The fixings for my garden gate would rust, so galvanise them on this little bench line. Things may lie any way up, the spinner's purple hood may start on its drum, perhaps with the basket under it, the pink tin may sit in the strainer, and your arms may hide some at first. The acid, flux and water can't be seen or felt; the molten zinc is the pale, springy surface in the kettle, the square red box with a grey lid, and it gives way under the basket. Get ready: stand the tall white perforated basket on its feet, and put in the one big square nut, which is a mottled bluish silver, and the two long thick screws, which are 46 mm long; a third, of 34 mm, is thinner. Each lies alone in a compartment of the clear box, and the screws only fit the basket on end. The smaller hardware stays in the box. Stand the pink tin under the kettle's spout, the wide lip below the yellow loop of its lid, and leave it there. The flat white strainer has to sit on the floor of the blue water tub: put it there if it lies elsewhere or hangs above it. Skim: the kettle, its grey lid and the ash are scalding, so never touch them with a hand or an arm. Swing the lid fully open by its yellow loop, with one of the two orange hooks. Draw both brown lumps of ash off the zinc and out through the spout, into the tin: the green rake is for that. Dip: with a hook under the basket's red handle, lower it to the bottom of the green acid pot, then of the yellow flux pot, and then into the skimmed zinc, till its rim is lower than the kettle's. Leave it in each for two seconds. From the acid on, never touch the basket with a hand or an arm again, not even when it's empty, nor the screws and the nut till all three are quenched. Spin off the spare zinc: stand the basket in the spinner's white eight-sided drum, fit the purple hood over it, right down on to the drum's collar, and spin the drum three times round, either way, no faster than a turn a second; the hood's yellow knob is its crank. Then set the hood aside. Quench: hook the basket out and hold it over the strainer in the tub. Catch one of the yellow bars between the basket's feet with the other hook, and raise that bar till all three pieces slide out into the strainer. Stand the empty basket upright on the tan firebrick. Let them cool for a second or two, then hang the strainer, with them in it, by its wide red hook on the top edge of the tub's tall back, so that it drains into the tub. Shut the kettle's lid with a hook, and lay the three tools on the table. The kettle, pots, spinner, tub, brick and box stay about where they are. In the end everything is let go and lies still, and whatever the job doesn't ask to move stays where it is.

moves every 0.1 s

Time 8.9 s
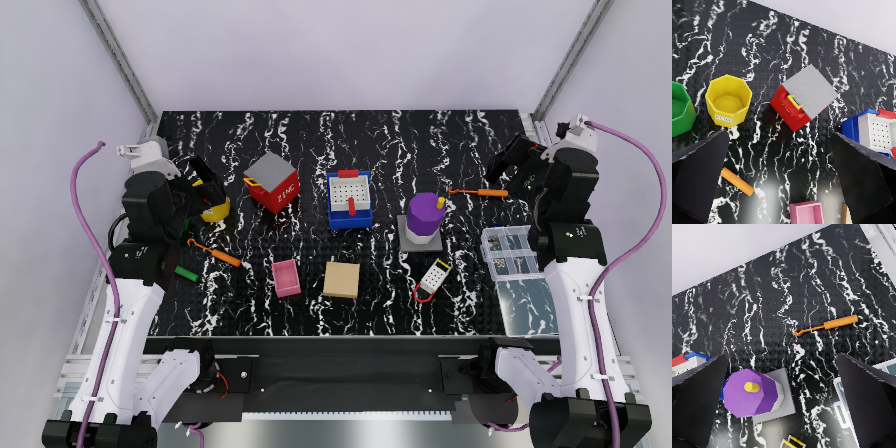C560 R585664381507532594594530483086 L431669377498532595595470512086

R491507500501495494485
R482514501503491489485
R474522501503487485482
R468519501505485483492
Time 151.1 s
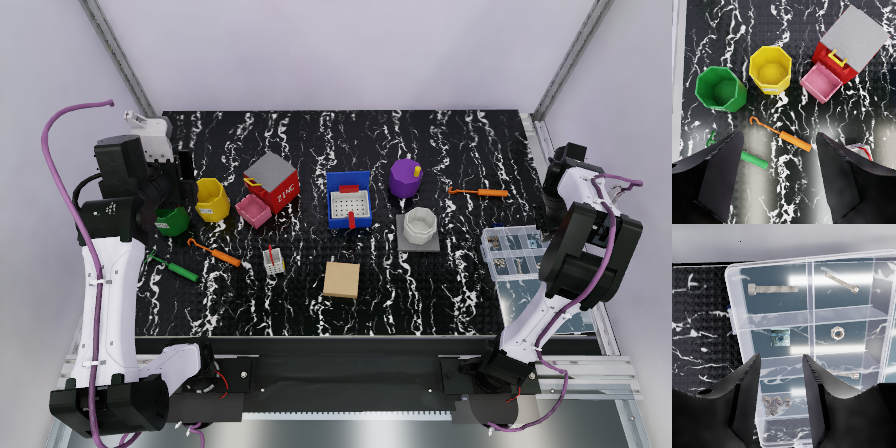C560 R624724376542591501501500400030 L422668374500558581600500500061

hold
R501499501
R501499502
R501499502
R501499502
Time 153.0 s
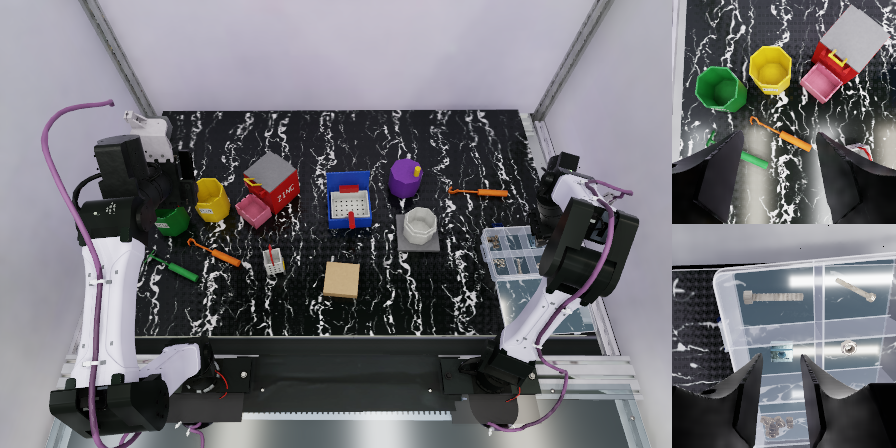C560 R624732377542591501501500400027 L422668374500558581600500500061

R498512498
R500506499499500500500
R500505499
R499505499
R499505499
R500505499
R500505499
R499505499
R499505500
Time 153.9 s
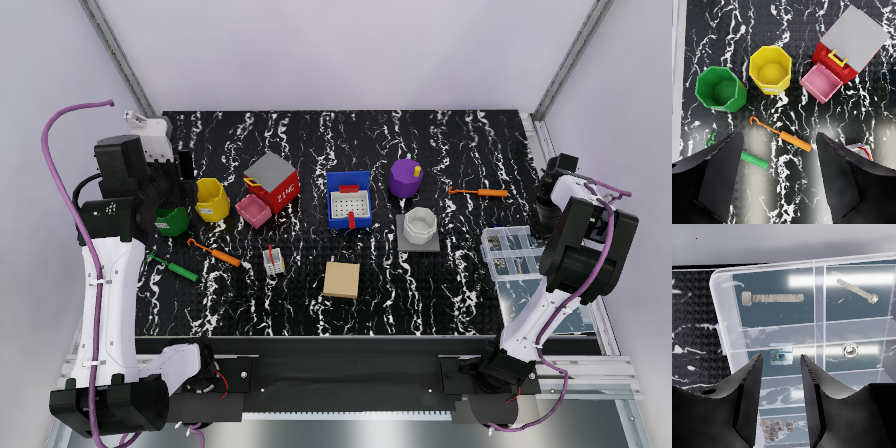C560 R624733377541591500501500400027 L422668374500558581600500500061

R500504500
R500503500
hold
hold
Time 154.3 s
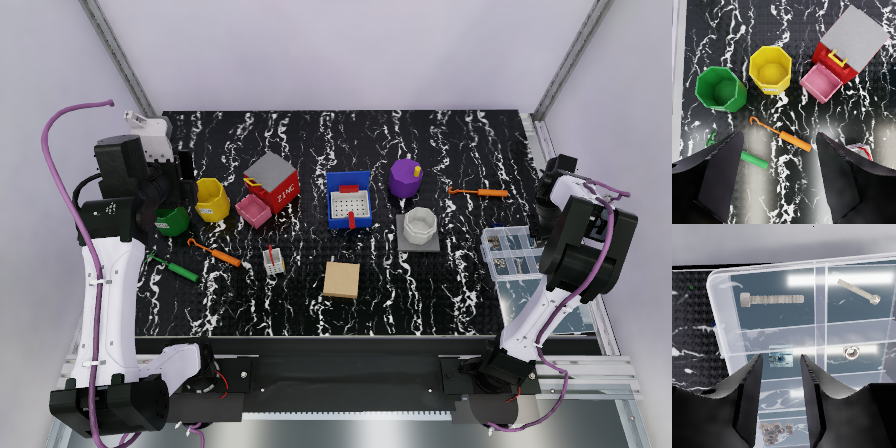C560 R624734377541591500501499400027 L422668374500558581600500500061

hold
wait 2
R499503499
R499506499
R499508499
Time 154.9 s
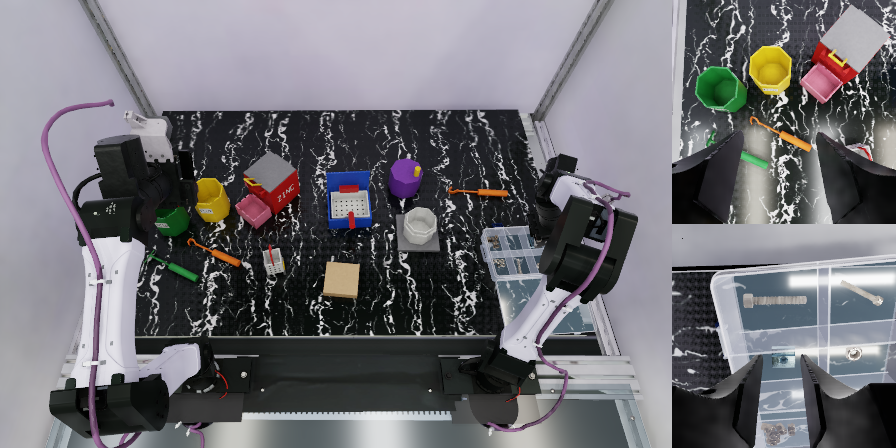C560 R624734377542591501501500400027 L422668374500558581600500500061

R499510498
R499510498
R499507498
R499503498
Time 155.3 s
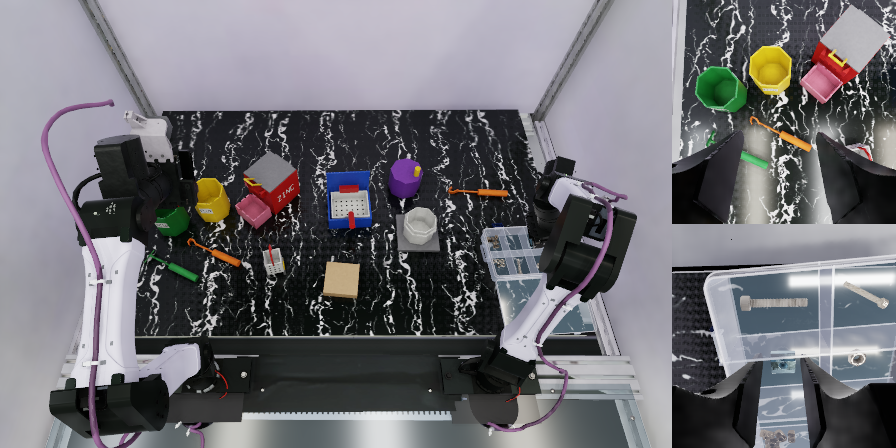C560 R624736377541591500501500400027 L422668374500558581600500500061

R499501498
R499501497
R499501497
R499501497
R499501497
R499501497
R499501498
R499501498
R499501498
R499500498
R499501498
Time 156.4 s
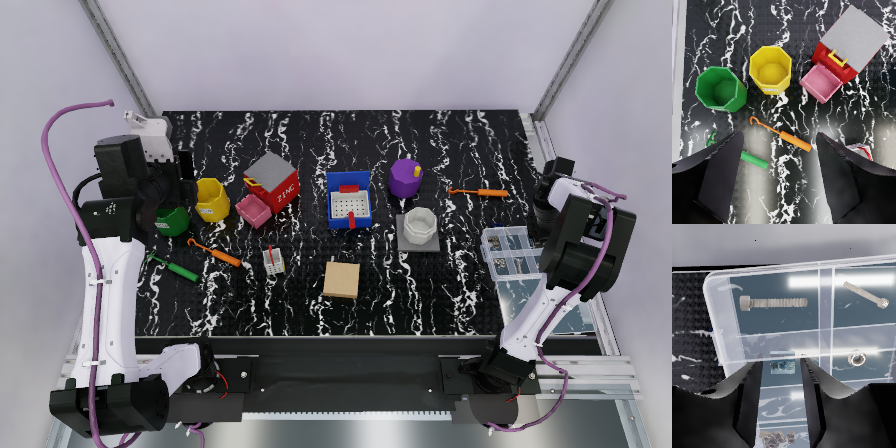C560 R624736377542591500502500400027 L422668374500558581600500500061

R499501498
hold
R499500498
R499500498
R499500498500500500474
R499499498500500500474
R499500497499500500482
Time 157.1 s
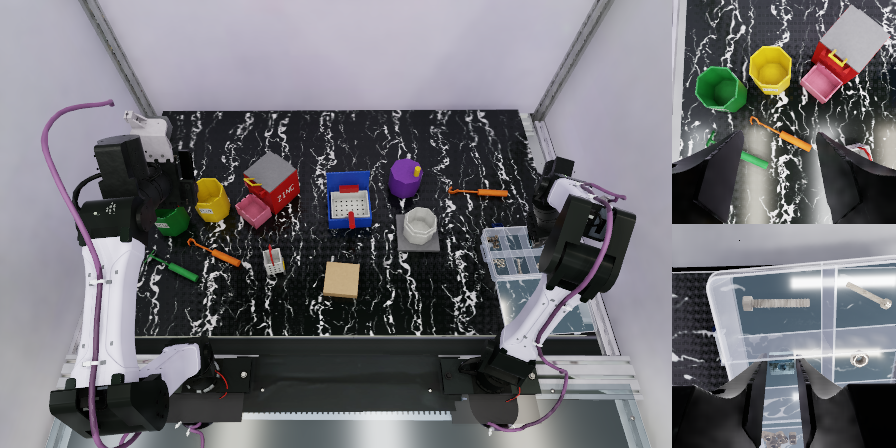C560 R624736378542591501502501400019 L422668374500558581600500500061

R499500497499500501482
R499500497499500501482
R499499497
R499499498
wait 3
R498486496498500501490
R497472493497500501490
R499459498500500500490
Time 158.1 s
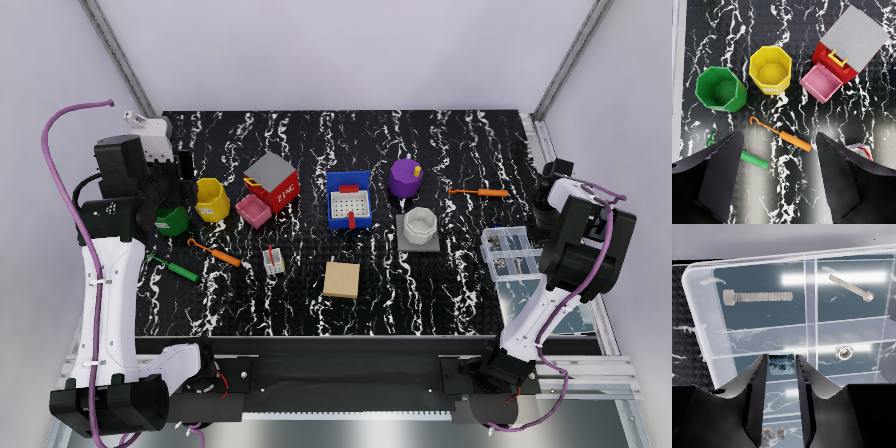C560 R623736374541591497502496400019 L422668374500558581600500500061

R504447511505499498490
R493448518511493500490
R478455518514486503490
R477471513511486504490
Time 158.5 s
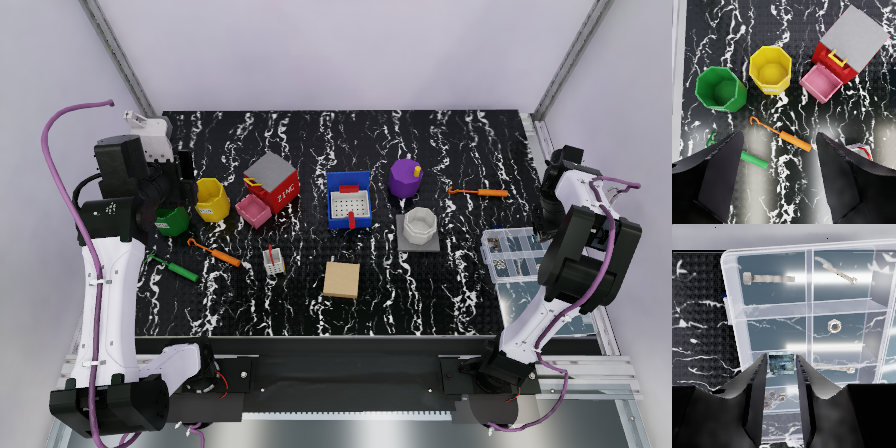C560 R620723375540592503506500400019 L422668374500558581600500500061

R467478512512482506490
R463484512513479507490
R457486512515476507490
R454481517519474506490
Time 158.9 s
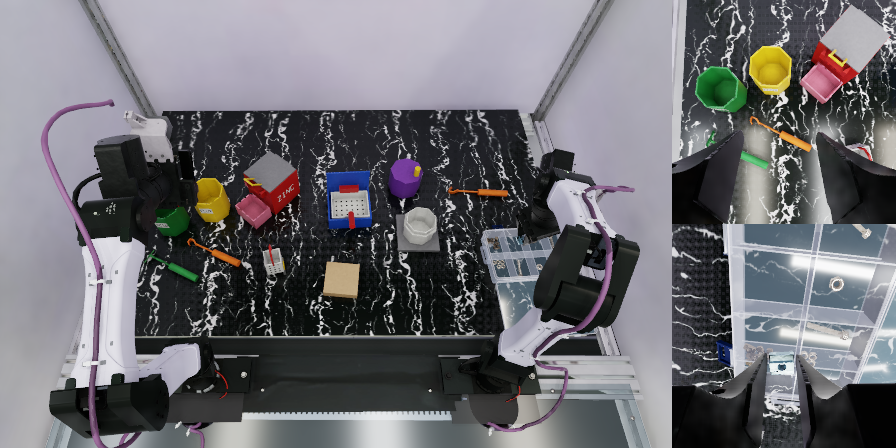C560 R609721371531594513522506403019 L422668374500558581600500500061

R456478521522474505490
R457479521522474505490
R457481520521475505490
R457482520521474505490
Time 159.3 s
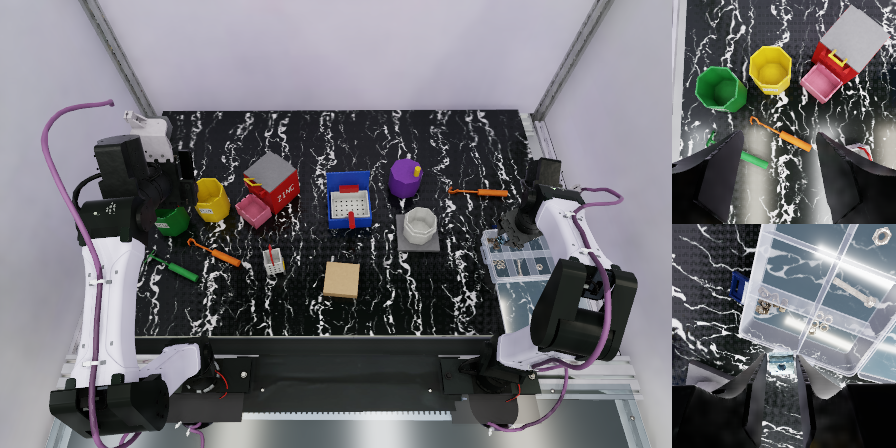C560 R596718370521593530542520411019 L422668374500558581600500500061

R456482521522474505490
R456481521522474505490
R456479522523474505490
R456478523523474505490
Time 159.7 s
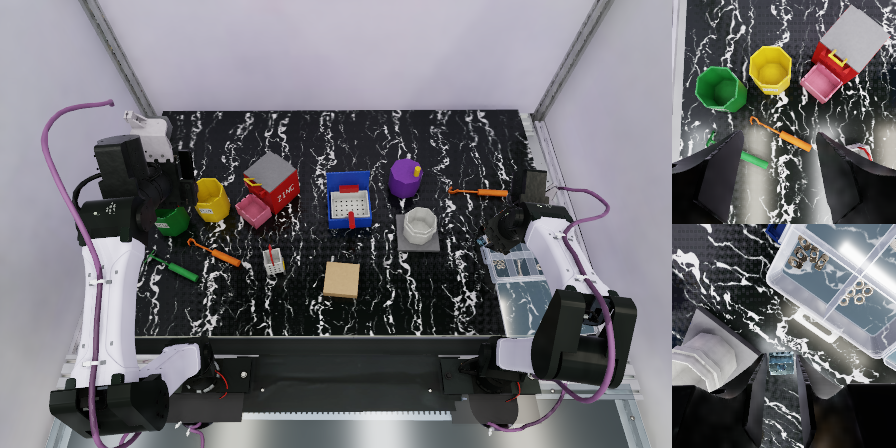C560 R584717369507590544558532425019 L422668374500558581600500500061

R455478523524473505490
R455477522524473504490
R454477522524473504490
R453475522525473504490
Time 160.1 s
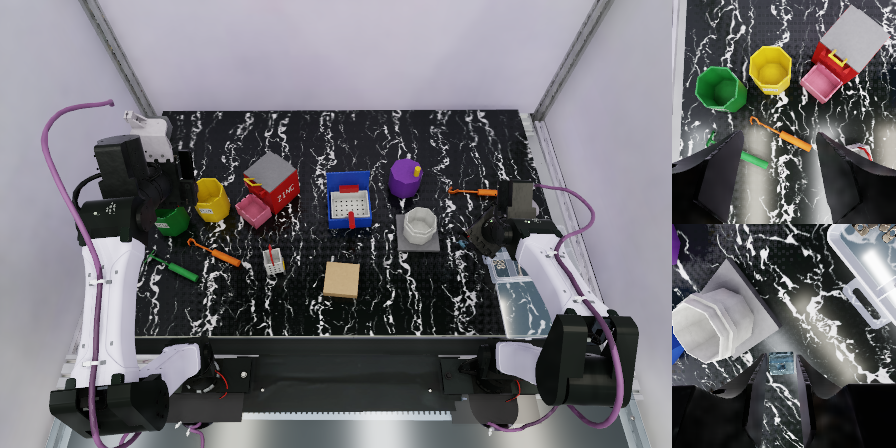C560 R573716369495585553570541442019 L422668374500558581600500500061

R453474522525473505490
R452474521526473505490
R452473520526473506490
R451472519527473506490
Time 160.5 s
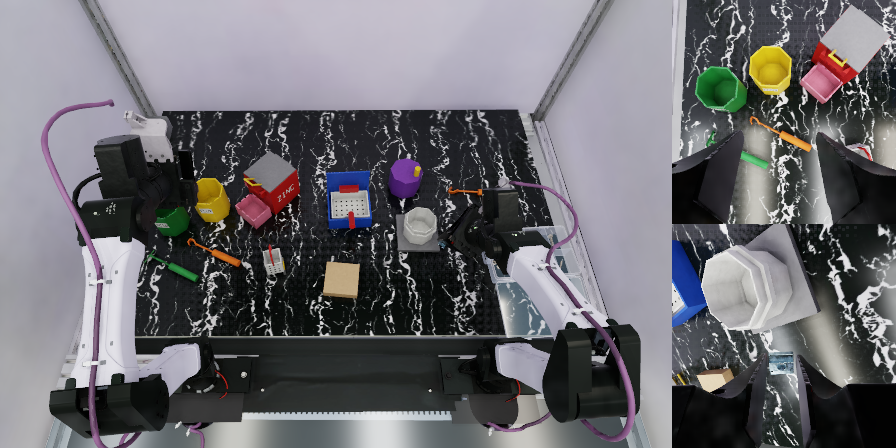C560 R562716368479577560579550464019 L422668374500558581600500500061

R450470519527473506490
R450469518528473506490
R449469518528472506490
R449470517528472507490
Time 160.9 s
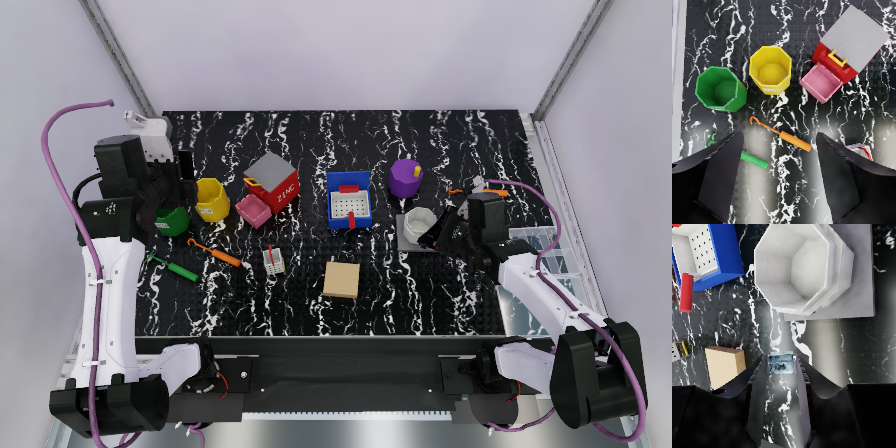C560 R548715368460567563582556492019 L422668374500558581600500500061

R448469516528472507490
R447470515528472508490
R447471513528472508490
R447471511528473508490
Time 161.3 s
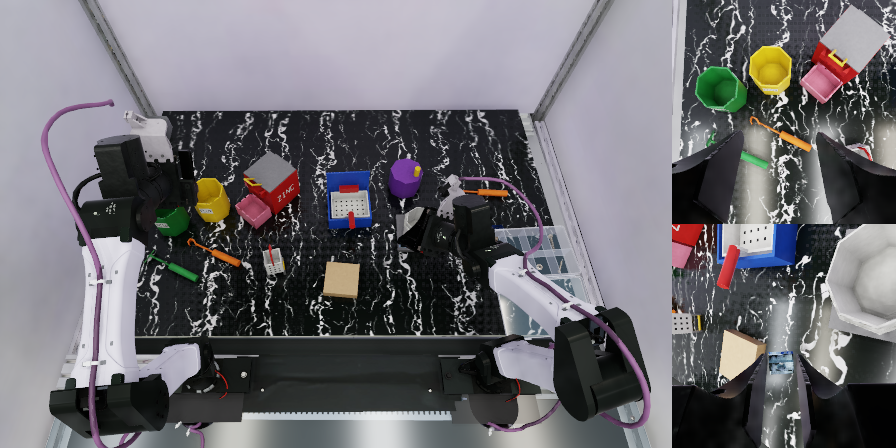C560 R536714368444557560579559519019 L422668374500558581600500500061

R447469510529473509490
R447469509530472509490
R448469508530472510490
R448469507530472510490
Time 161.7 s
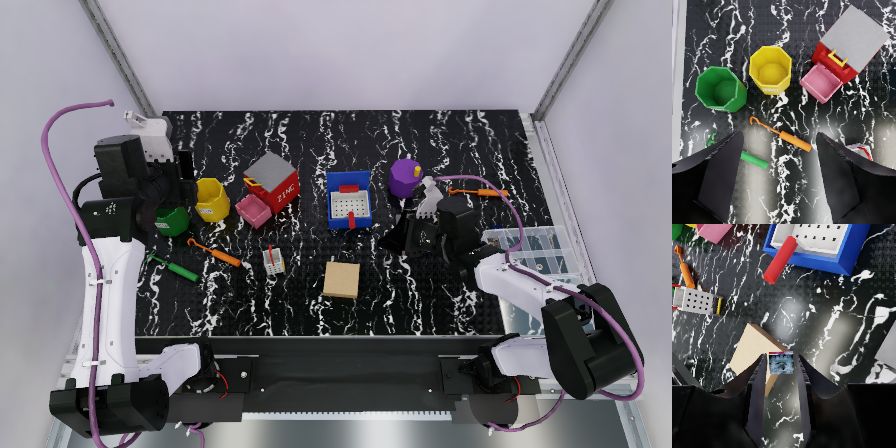C560 R524714367429546553569557543019 L422668374500558581600500500061

R447465506531472511490
R446462506532472511490
R446461506532473512490
R445459506533473513490
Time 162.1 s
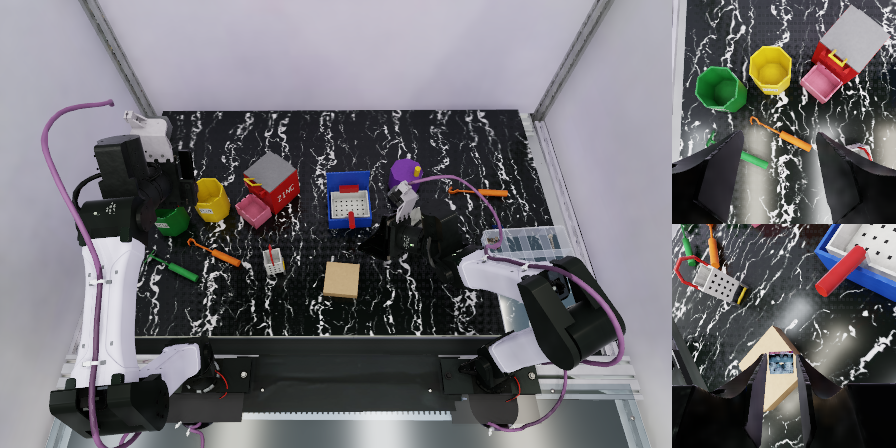C560 R514715365418538543557554562019 L422668374500558581600500500061

R445458507533473514490
R446458505533473515490
R447461503533473515490
R448463501532473515490
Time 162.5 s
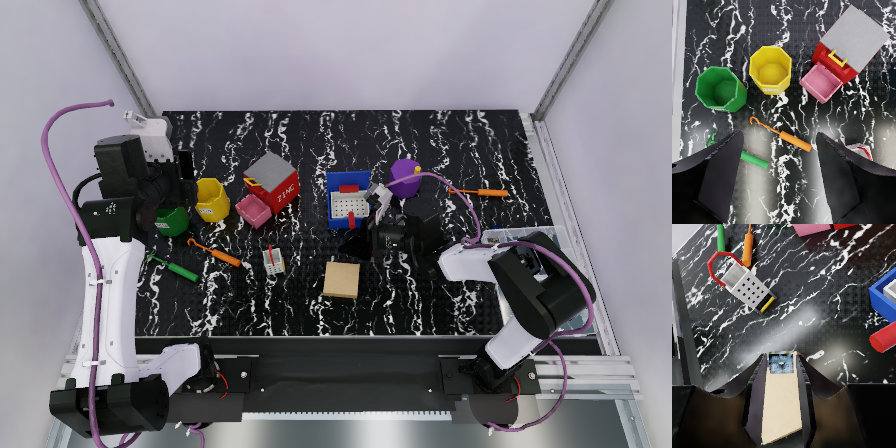C560 R502715365408528529539546580019 L422668374500558581600500500061

R449465500532473516490
R449466499532473516490
R450468498532473516490
R451470496531473517490
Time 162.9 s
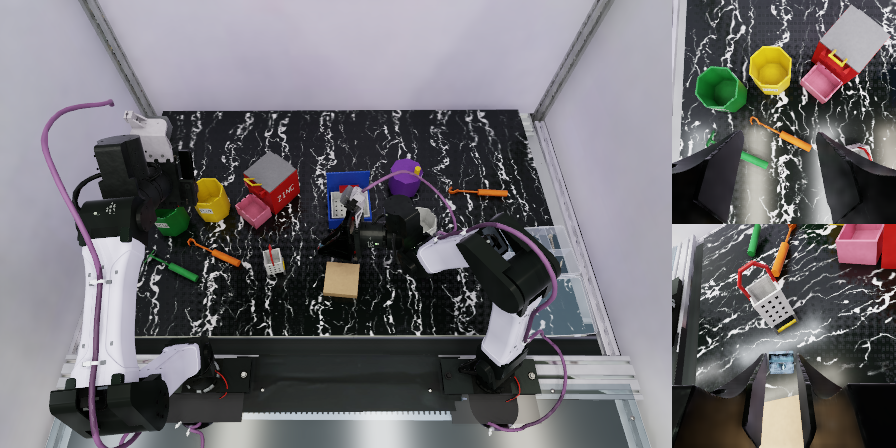C560 R488714363402517510515533593019 L422668374500558581600500500061

R452474495530473517490
R455478495529474517490
R466479496525480514490
R470480497523484514490
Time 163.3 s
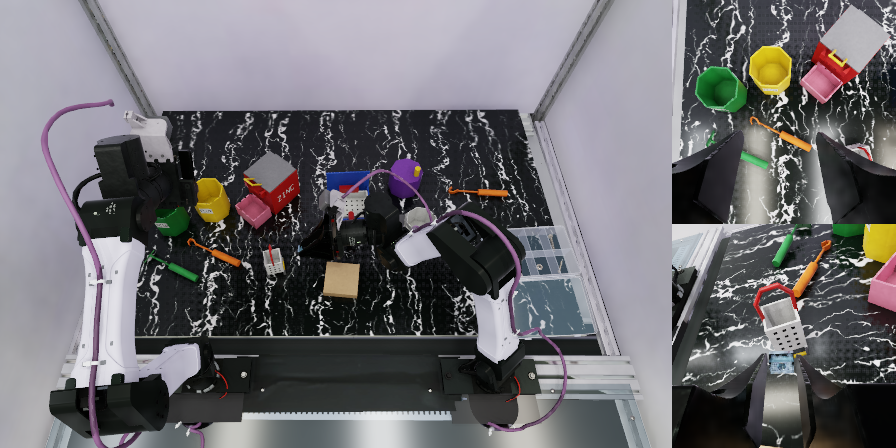C560 R478716362401510493495520598019 L422668374500558581600500500061

R473481499521486513490
R472482502519488513490
R474485502517489511490
R479487500515491510490
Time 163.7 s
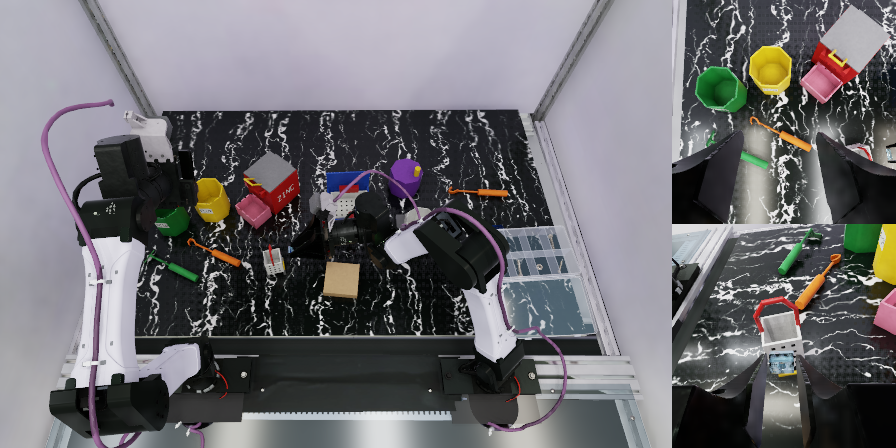C560 R473716363401506487488514598019 L422668374500558581600500500061

R481486499514492510490
R483486499513493509490
R483487499512494509490
R484487499512494509490
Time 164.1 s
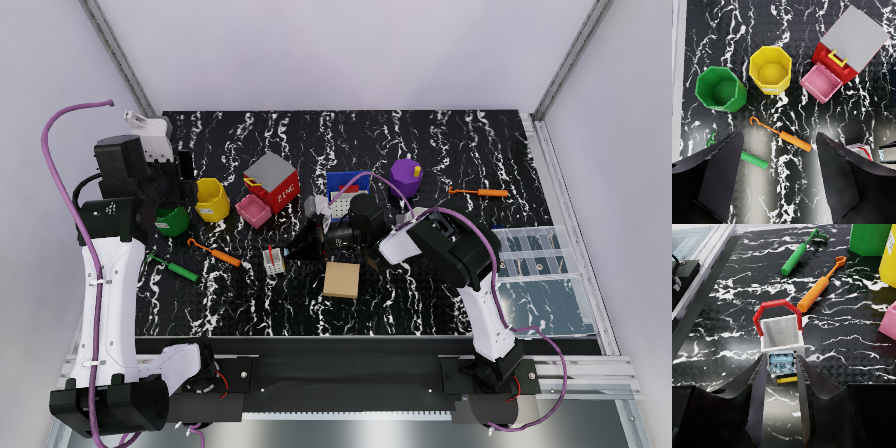C560 R470718362401506484485511598019 L422668374500558581600500500061

R486486500511495509490
R489486500510495508490
R491484501510496508490
R491483501510496508490
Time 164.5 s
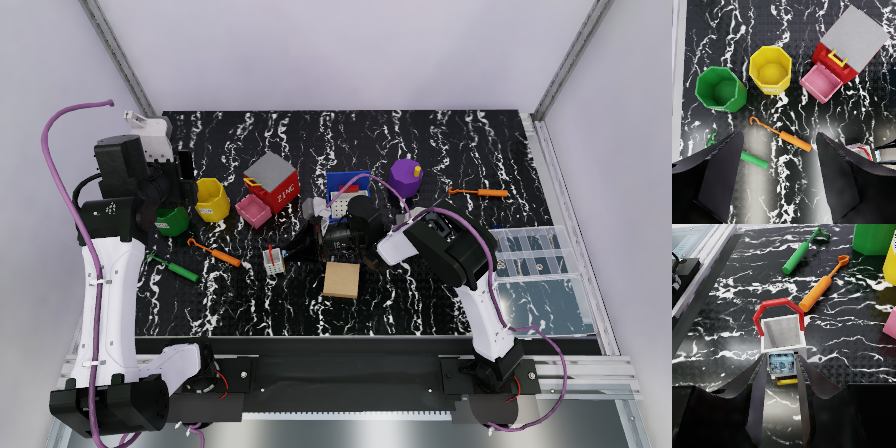C560 R469719361402506483484511598019 L422668374500558581600500500061

R491482501510496508490
R491482501510496508490
R491482501510496508490
R491482501510496508490
R492484501510496508490
R494488500508497506490
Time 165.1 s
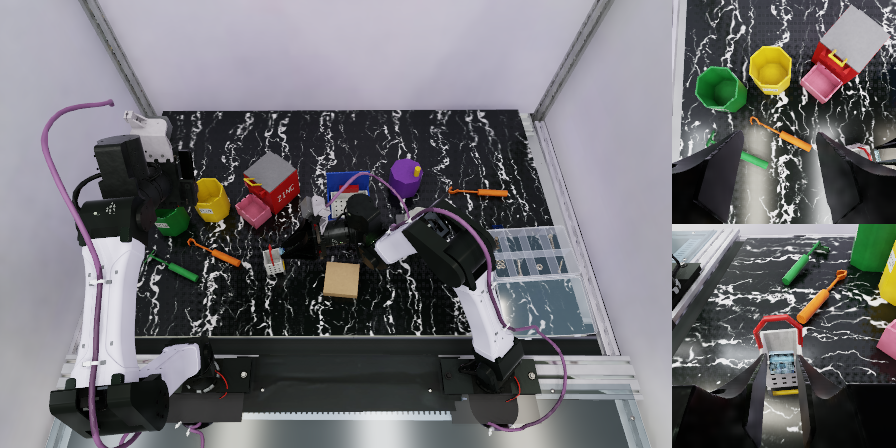C560 R467716362402502481481504598019 L422668374500558581600500500061

R497493500505498504490
R499497500502499502490
hold
hold
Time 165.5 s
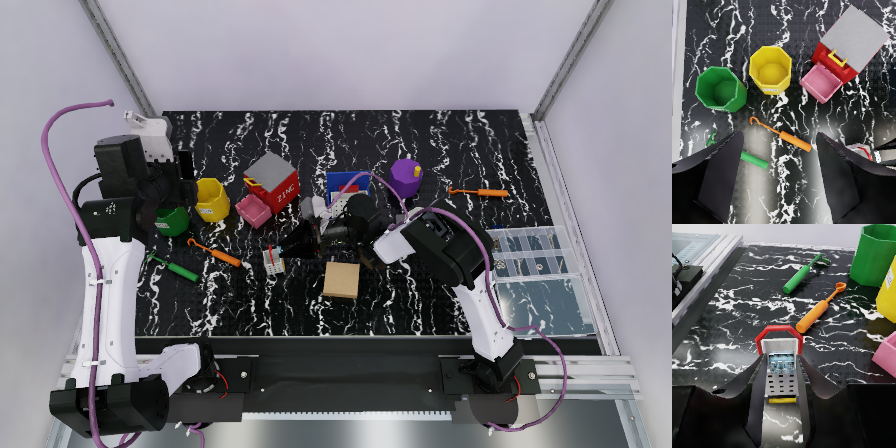C560 R466715362402500479479499598019 L422668374500558581600500500061

hold
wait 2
R496503500
R493505499499501498490
R491505499
